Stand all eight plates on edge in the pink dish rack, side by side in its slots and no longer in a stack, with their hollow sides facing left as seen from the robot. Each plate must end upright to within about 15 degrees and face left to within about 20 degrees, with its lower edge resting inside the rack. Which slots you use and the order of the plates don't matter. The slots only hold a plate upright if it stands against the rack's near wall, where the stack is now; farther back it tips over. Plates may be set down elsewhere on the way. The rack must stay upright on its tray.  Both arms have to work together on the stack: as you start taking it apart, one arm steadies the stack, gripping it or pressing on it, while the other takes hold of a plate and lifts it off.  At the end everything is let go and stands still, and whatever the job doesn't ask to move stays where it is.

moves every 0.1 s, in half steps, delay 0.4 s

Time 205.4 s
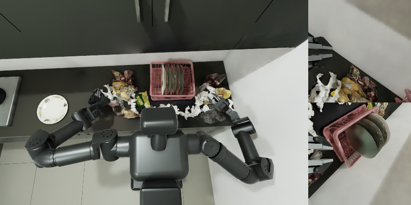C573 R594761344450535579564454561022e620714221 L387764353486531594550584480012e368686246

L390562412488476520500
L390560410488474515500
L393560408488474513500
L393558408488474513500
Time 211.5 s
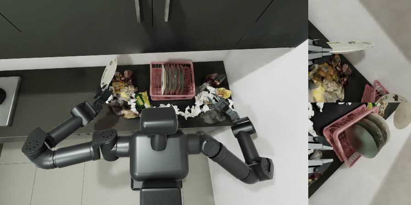C573 R594761344450535579564454561022e620714221 L419748360518543588579548461002e368685248

L642428527472496467498
L644428527468490474498
L642432527462486479498
L645434523460486481498e603556682
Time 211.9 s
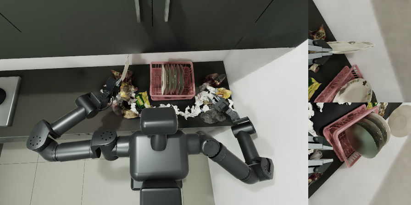C573 R594761344450535579564454561022e620714221 L444738364533552579589512456002e369693263

L640438520457484482498e619532661
L639468513457486482498
L629494513460486487498
L598538506471490492498
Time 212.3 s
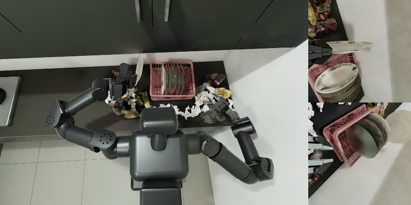C573 R594761344450535579564454561022e620714221 L470727368532568566594487468002e381703293

L570566501483496495498e542504528
L547578496486496498498e522502512
L534566499490496499498
L521534500
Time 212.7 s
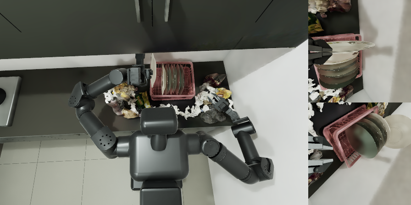C573 R594761344450535579564454561022e620714221 L495725370534580549594470484002e399708314

L507516498
L499504502
hold
hold
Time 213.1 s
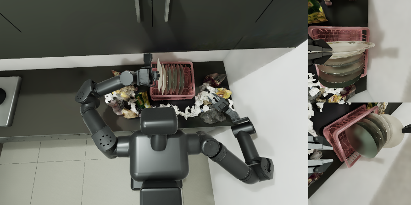C573 R594761344450535579564454561022e620714221 L502738369534583544594467488002e405709317

hold
hold
L504516499499500504498
L506532500
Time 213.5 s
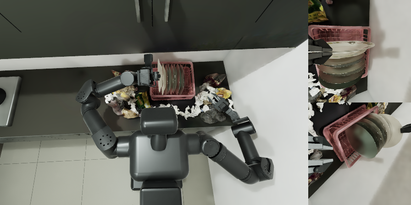C573 R594761344450535579564454561022e620714221 L502738370534583544594467489002e405710317

L509542498496500505498
L506542500496500507498e509492507
L506538500498500506498e508486508
L506532502498500506498
L506528502498498506498
L506524500
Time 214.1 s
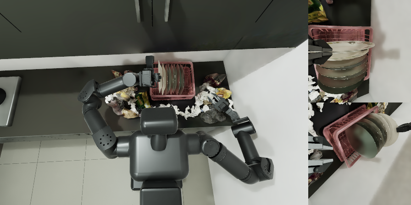C573 R594761344450535579564454561022e620714221 L503745370531585542595470489002e407711318

L502514499
L500508500e499490502
Le499488502
hold
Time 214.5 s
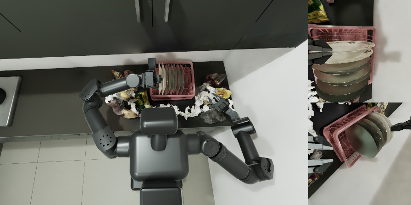C573 R594761344450535579564454561022e620714221 L505751370528586542596473490002e409710319

L496502499
hold
hold
hold
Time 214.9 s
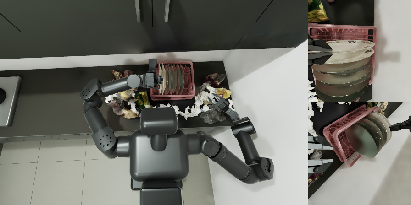C573 R594761344450535579564454561022e620714221 L505752370529586542596473490002e409710319

L499502498499500502514
L499502498499500502510
L502500499500502500508
L502496501
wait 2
L492476490
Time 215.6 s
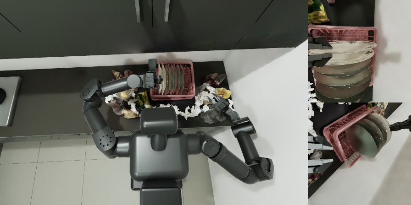C573 R594761344450535579564454561022e620714221 L504752370528586542596474490011e409710319

L483454479
L461442467502500501525
L445444460502500501525
L442454463502500499535e439458467
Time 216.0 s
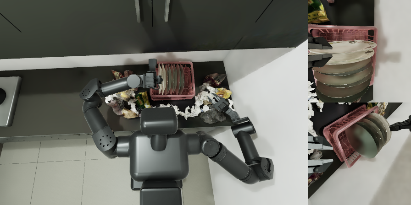C573 R594761344450535579564454561022e620714221 L504751369528587541596474490012e407709318

L446462469502500499522e445454466
L467478485501498502513
L488492497
hold
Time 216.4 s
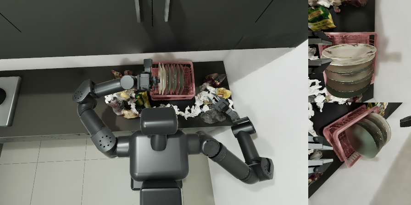C573 R594761344450535579564454561022e620714221 L495741361529586541596473489041e400704315

hold
hold
hold
hold
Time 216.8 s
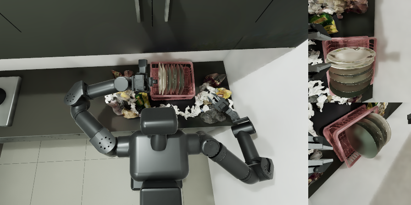C573 R594761344450535579564454561022e620714221 L491738359528586542596474490054e395700312

hold
hold
hold
hold
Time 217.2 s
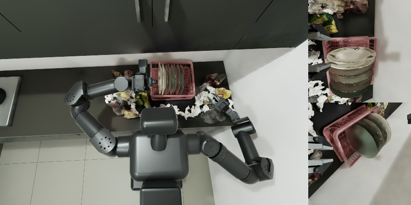C573 R594761344450535579564454561022e620714221 L491738359528586542596474490054e395700312

hold
hold
hold
hold
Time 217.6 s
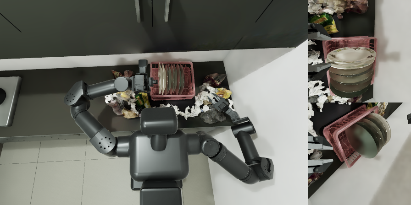C573 R594761344450535579564454561022e620714221 L491738359528586542596474490054e395700312

done
